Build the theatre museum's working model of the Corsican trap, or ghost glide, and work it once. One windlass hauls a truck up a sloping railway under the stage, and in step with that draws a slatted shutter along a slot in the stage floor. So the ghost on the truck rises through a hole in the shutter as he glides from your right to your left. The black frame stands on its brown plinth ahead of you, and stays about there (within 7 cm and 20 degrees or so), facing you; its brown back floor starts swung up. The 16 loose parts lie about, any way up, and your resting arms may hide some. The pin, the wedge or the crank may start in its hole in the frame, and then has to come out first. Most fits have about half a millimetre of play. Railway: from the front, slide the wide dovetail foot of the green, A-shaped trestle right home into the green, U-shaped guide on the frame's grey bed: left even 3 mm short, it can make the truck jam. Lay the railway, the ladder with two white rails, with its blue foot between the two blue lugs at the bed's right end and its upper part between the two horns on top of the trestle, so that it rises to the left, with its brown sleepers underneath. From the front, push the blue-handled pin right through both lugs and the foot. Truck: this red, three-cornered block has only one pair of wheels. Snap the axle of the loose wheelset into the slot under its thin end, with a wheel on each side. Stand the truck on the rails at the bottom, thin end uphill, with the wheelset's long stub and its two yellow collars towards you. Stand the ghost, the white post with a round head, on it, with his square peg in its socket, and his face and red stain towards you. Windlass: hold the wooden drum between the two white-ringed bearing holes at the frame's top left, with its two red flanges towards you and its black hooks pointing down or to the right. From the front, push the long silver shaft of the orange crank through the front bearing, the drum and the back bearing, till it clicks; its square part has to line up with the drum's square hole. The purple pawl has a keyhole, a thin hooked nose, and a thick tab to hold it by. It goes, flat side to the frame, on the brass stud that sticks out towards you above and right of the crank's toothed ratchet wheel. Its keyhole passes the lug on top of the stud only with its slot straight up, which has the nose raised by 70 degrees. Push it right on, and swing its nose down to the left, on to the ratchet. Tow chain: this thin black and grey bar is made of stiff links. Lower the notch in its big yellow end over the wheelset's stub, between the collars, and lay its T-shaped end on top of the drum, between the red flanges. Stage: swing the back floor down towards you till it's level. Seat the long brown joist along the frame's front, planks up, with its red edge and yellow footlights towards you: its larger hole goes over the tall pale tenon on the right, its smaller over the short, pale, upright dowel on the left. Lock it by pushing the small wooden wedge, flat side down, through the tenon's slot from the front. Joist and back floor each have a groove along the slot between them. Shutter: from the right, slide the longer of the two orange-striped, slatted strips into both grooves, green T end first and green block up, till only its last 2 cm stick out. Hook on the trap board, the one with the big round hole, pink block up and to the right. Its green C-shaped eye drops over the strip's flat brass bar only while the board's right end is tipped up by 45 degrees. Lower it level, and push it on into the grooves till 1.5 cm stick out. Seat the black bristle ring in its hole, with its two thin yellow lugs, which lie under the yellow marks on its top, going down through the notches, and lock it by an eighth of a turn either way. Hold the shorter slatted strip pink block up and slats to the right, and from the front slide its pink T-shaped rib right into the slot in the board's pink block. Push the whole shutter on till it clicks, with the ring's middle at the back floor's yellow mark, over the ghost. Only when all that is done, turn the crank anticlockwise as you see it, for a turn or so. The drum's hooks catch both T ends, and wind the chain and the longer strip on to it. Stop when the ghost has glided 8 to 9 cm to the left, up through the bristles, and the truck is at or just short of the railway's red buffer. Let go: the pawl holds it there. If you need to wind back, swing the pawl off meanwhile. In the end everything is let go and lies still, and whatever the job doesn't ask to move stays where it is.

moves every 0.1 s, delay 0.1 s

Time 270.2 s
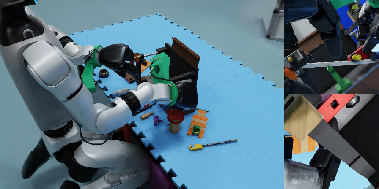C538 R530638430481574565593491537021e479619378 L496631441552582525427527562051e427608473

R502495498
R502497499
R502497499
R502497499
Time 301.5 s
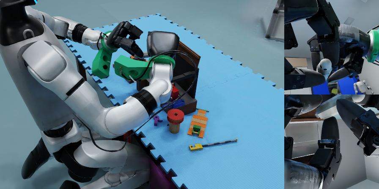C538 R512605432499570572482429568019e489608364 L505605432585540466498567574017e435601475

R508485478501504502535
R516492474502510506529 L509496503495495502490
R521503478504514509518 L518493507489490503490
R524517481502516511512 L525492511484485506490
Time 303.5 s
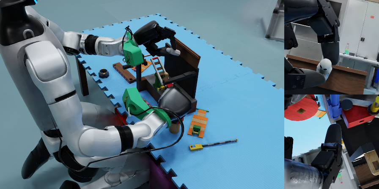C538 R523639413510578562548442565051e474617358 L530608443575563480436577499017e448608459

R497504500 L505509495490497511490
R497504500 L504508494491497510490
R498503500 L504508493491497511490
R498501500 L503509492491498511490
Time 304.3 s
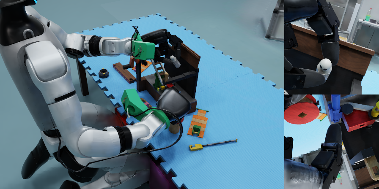C538 R522640413510579561548442566051e473617357 L532616441558575469419552474017e453607454

L499509489491499512490
L499508488492500511490
L499507489493500510490
L498507489493500510490
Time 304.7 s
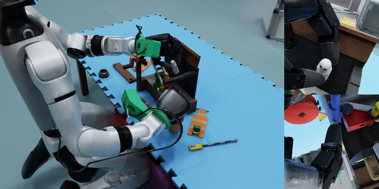C538 R522640413510579561548442566051e473617357 L531619439549578461413537466017e455605451

L498506490493500510490
L498505490493500510490
L499504490493500509490
L499503491493500508490
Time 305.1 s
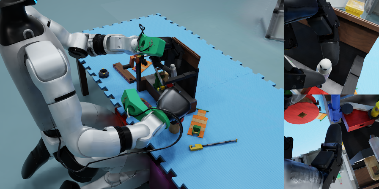C538 R522640413510579561548442566051e473617357 L531622437541579455411524461017e456604450

L499502492493500507490
L499501493494500507490
L499500492495500506490
L500499492495500506490
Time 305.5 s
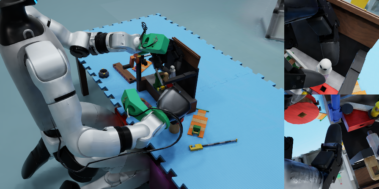C538 R522640413510579561548442566051e473617357 L530623436535578448411512457017e458602448

L499499492495501505490
L499499493496501505490
L499499493498502503490
L500498495
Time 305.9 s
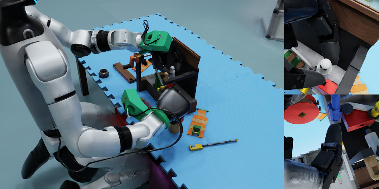C538 R522640413510579561548442566051e473617357 L530623436531576443411503454017e459601448

L500498494
L501497494503502499490
L501497495503502499490
L501498496503502499490
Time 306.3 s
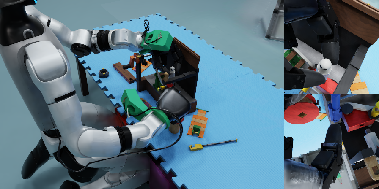C538 R522640413510579561548442566051e473617357 L530623434530576442411501455017e459601447

L501499498
hold
hold
hold
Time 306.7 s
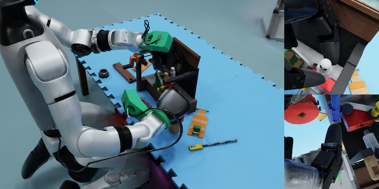C538 R522640413510579561548442566051e473617357 L530623434530577443410502456017e459600447

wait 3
L500502499
L501504498500499499490
L501506498
L500509499
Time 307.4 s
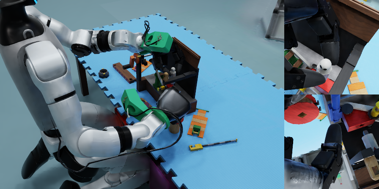C538 R522640413510579561548442566051e473617357 L530623433531577444410504456017e459601447

L500506501
L500504501
L500502500
hold
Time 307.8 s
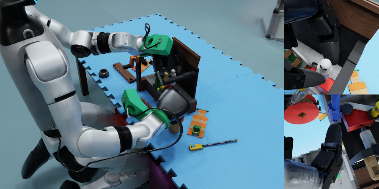C538 R522640413510579561548442566051e473617357 L530625434532577444411504455017e459601446

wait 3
L500502500
L500503500
L500504500
L500504500
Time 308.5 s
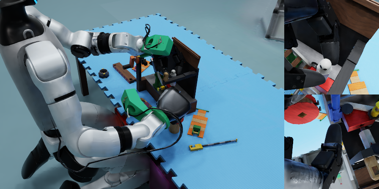C538 R522640413510579561548442566051e473617357 L531625434532577444411504455017e459601446

L500503500
L499502500
hold
hold
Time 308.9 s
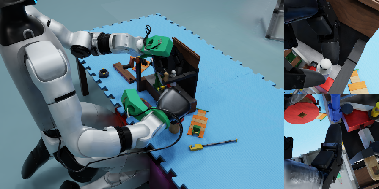C538 R522640413510579561548442566051e473617357 L531626434532576444411504455017e459601446

hold
hold
L500503500
L500505500
L501505500
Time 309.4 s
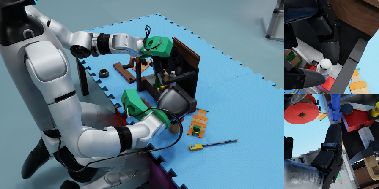C538 R522640413510579561548442566051e473617357 L530627434531577444411504455017e459602446

L501505500
L501503499
hold
hold
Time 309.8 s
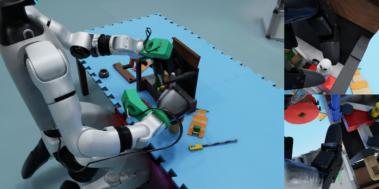C538 R522640413510579561548442566051e473617357 L531628434531577444411504455017e459602446

hold
L500500499500500501514
L500501499500500501512
L500501500500500501509
L500500500499501500505
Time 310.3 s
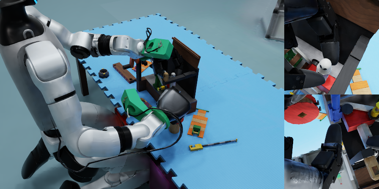C538 R522640413510579561548442566051e473617357 L531629434531577444411503455018e459602445

L500499500500501500505
L500498499500501500505
L500499500500500500505
L500499500500500500505
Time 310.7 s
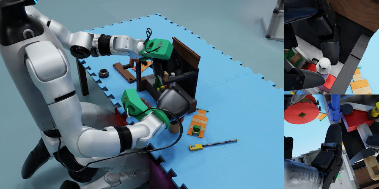C538 R522640413510579561548442566051e473617357 L531628434531577444411503455019e459602445

L501499500500500499505
hold
R503500498502503503513 L498495504
R505501496504506507513 L496490508
R507501494505509510512 L495488507501501499500
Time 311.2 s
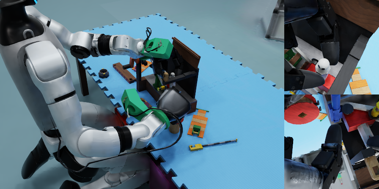C538 R523640412509578562551442564056e473618358 L530626434531576443410504456019e459602446

R508502492505510511509 L495492507502501498500
R508501492505509511507 L497494505503502496500
R507499493506509511506 L499495503504502494500
R507500494506508511505 L500494503505503493500
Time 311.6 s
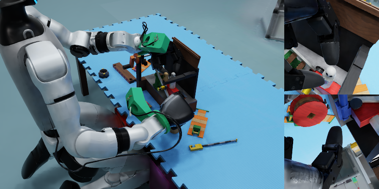C538 R525641410507575566565447554060e471619358 L529624436533576444410508458019e457603450

R507500494506509511500 L500494503506503492500
R507500494506508511500 L500493505506502492500
R507501493507508511500 L500493505506502491500
R506501494507507511500 L500492506506502491509
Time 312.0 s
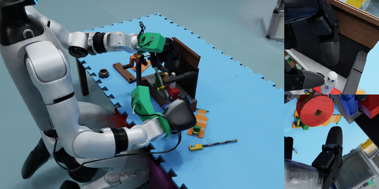C538 R527641408504570571576452544060e470620359 L529622438538577448410519461019e455605452

R505502494507507511500 L500491506506502490509
R505503494506507512500 L500491508506501490508
R505503494506507512500 L500491510506501490507
R504502495507506512500 L499490512507500489506
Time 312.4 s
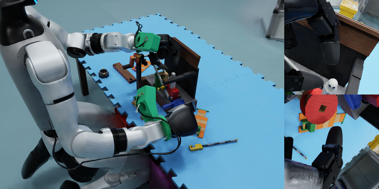C538 R528641407502565576584458534060e470620360 L529619439544576451411529465023e453606453

R504502495507506512500 L499490513508500489505
R503502496507505512500 L498489516509499488505
R503502496507505512500 L498489519509499487505
R502502497508505511500 L497489520510499487505
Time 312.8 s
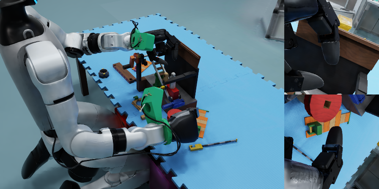C538 R529642405498558582592470524060e469621361 L528616445554573459416545469023e450608457

R502501498508504511500 L496488520510499487505
R502501498508504511500 L495488520510499487505
R502502498507503512500 L494489520510499487505
R501502500507503511500 L493490519511499488505
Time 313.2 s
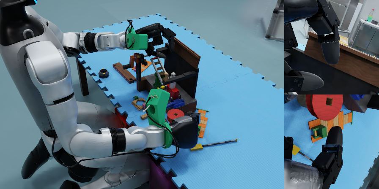C538 R530642404496549587597480516060e469621362 L527613451565569468424560475024e446609461

R501501501507502510500 L492490519511499489500
R500501501507502509500 L491491518511499490500
R500500501506502508500 L490492517512500490500
R500500502506501507500 L489493516512500490500
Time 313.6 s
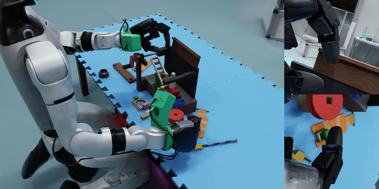C538 R530643403494541591599490511060e469622363 L524610457572565477431571485024e441609465

R500500502505501507500 L487494515513501490500
R500499503505500506500 L484494515515502490500
R500500503505501506500 L482495515517502490500
R500499503503500503500 L479496513518503491500
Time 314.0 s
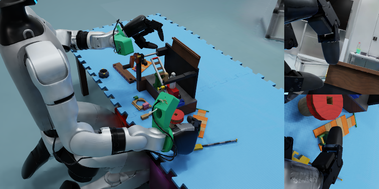C538 R530642404493535593600497509060e469622363 L519609462579560486439580500024e435609469

R500500502 L478497511519504491500
R500500502 L476499509520506493500
R500499502 L476500507520507494500
R500499502 L476502505519507496500
